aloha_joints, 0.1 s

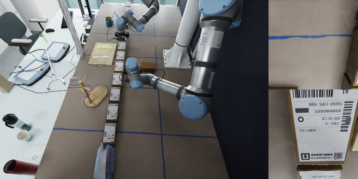R joints 39 -37 72 -114 99 -37, 569 -213 82, 0 -50 -87, 100 -1 0, 88. L joints -50 -96 -96 -144 -136 -162, 438 346 124, 0 -48 -88, 100 -1 0, 87. Camera 408 1111 1003, 1 -57 -82, -100 -3 1
[-0.864, -1.684, -1.684, -2.518, -2.365, -2.828, 0.99, 0.675, -0.649, 1.264, -1.986, 1.724, -0.647, 1.00]

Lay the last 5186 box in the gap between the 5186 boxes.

[-0.858, -1.635, -1.738, -2.514, -2.362, -2.831, 1.00, 0.675, -0.649, 1.264, -1.986, 1.724, -0.647, 1.00]
